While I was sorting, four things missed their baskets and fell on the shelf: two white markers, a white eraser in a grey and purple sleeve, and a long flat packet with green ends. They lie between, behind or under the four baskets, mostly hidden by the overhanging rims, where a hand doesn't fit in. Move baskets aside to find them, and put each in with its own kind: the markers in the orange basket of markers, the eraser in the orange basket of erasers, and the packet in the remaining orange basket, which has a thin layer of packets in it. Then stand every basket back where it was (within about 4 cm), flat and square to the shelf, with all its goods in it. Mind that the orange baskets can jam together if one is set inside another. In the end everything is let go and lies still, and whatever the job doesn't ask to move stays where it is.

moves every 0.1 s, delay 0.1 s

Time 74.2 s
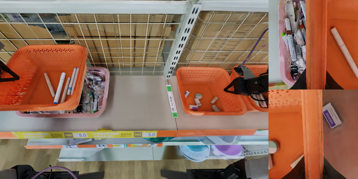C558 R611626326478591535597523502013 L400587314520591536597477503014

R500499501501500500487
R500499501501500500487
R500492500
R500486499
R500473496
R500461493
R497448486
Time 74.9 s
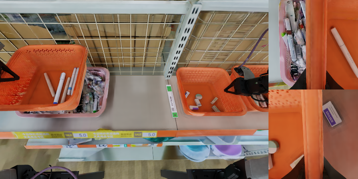C558 R611624324477592532597524501013 L400587314520591536597477503014

R495438484503501499490
R481448488504500499490
R467462492503500499490
R462477495
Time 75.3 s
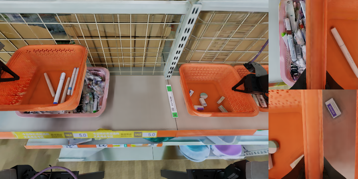C558 R608611320479591535598522502013 L400587314520591536597477503014

R455487497
R456491498501503501490
R456490501503505500490
R471487505504505500490
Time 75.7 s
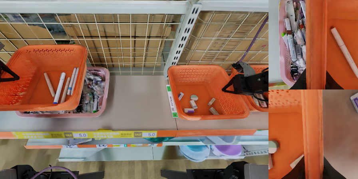C558 R593612317476593529597523505013 L400587314520591536597477503014

R472485509506506500490
R469486511506506500490
R461487509506505499490
R469486509506504500490
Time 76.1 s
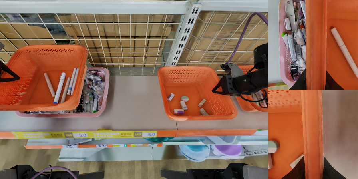C558 R584612316477593529597523503013 L400587314520591536597477503014

R471486510507505500490
R470486511507506500490
R461486511508506500490
R469485511508505501490
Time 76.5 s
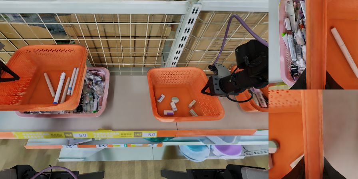C558 R571613316478594527598522504013 L400587314520591536597477503014

R470484512508506501490
R468484513508506501490
R459484513509506501490
R467484513509505502490
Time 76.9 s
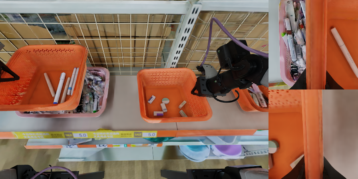C558 R562613315479594527598520504013 L400587314520591536597477503014

R469485514509506502490
R466487515509507502490
R461487516509506502490
R458495516508505503490
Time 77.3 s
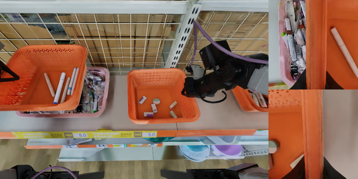C558 R549613314481594528598519504013 L400587314520591536597477503014

R463502520508506504490
R469506523510506504490
R473508523510506504490
R479504521510505504490
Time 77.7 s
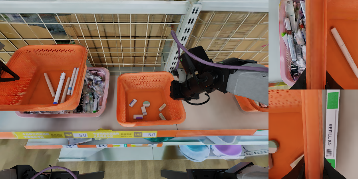C558 R541620314482595527598518503013 L400587314520591536597477503014

R481501521510505504490
R482499520510504504490
R483501518509504504490
R487499516508503503490
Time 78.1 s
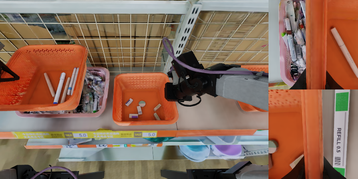C558 R537623316480593530598520502013 L400587314520591536597477503014

R489498514507503502490
R489498512506503502490
R488500511506503502490
R489500510505502501490
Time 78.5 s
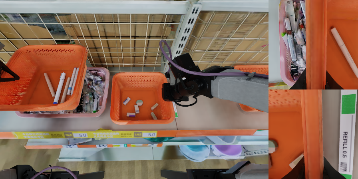C558 R535625317480593531598521502013 L400587314520591536597477503014

R490501509505502501490
R490502508504503501490
R492501507504503501490
R493501505503503501490
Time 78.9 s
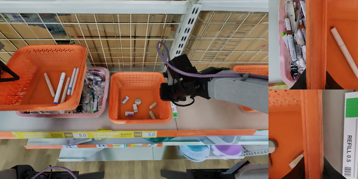C558 R533625318480592533598521502013 L400587314520591536597477503014

R495500505502502501490
R495500505502502501490
R495500505502502501490
R495500505502502501490
R495500505502502501490
R495500505502502501490
R495500504502502501490
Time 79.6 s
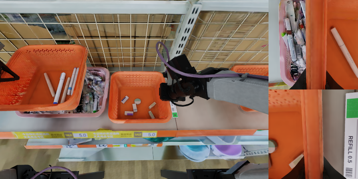C558 R533625318480592534598521502013 L400587314520591536597477503014

R496500504
R497500503
R498500503
R498500502
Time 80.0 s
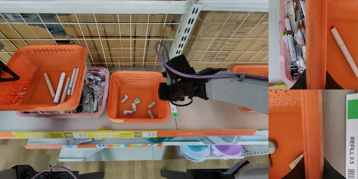C558 R533625319480592535598521501013 L400587314520591536597477503014

R498500502
R498500502
R498500502
R499500502
R499500502
R499500502
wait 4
R499500501501499500514
R499500501501499500512
R499500501501499500510
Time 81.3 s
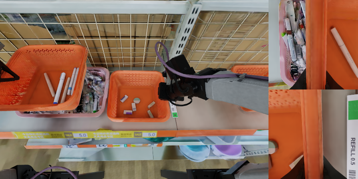C558 R532626320480591535598522501024 L400587314520591536597477503014

R502497500
R503495500
R503495499
R505490499
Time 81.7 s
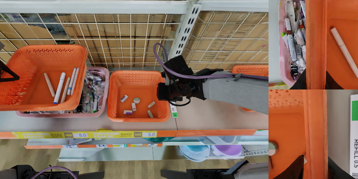C558 R531627320479591535598522501024 L400587314520591536597477503014

R506485499
R510474499
R513463499
R513446501
R515435503503499500500
R521446500503498496510
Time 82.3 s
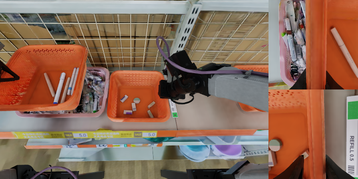C558 R533617320479591535597523500024 L400587314520591536597477503014

R527461494502498492510
R536489489500497485523
R542507489500497481518
R536507493502497483510
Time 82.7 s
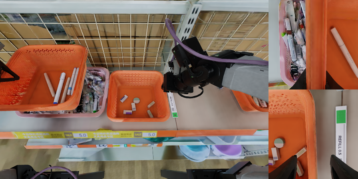C558 R537612320483592535598518501046 L400587314520591536597477503014

R532513494502498486500
R525512499503498490500
R523515501502498491500
R525520499500499490500
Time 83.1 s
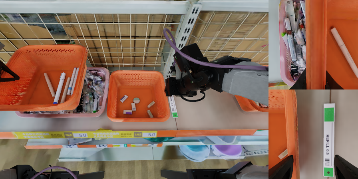C558 R542616320489592537599511504052 L400587314520591536597477503014

R525524496498500489500
R525524492496500488500
R525527488494500488500
R526530485491500487500
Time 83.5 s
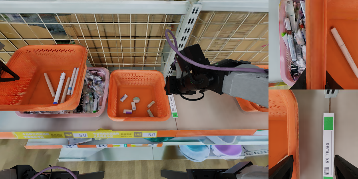C558 R542616323488590542599511505052 L400587314520591536597477503014

R526533482490500487500
R527536480488501487500
R528539478487501486500
R528541476486500486500
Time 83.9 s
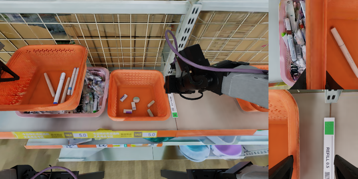C558 R541616325487588545599512505052 L400587314520591536597477503014

R528541474485500486500
R528540471484500486500
R526540470483500486500
R524539468483499487500
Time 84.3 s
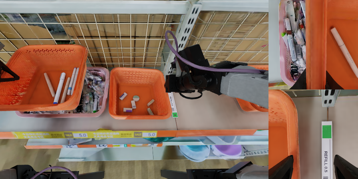C558 R543616326489588547599510503052 L400587314520591536597477503014

R523539468483499488500
R523538467482498488500
R522538467482498489500
R520537467482498489500
